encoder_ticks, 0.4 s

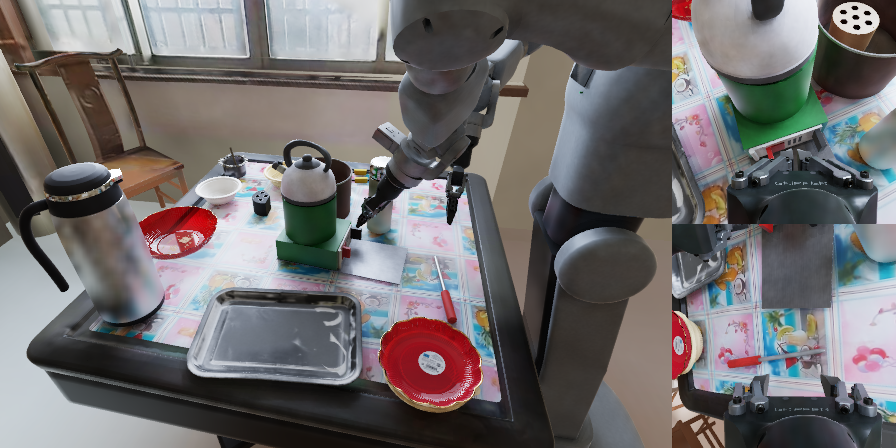R joints -31 22 -45 131 137 -22 46, 236 -81 112, 4 50 -86, -8 -86 -50, 59. L joints 152 71 -80 -110 -136 -4 -48, 440 -33 106, 46 -21 -86, -42 -91 -1, 6. Camera 352 675 599, 16 -81 -57, -98 -20 0
1700,2297,1540,3544,3604,1800,2575,59,3776,2859,1143,793,497,2001,1497,6

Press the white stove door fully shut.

1700,2297,1540,3544,3604,1800,2575,60,3717,2817,1124,713,466,2017,1474,70
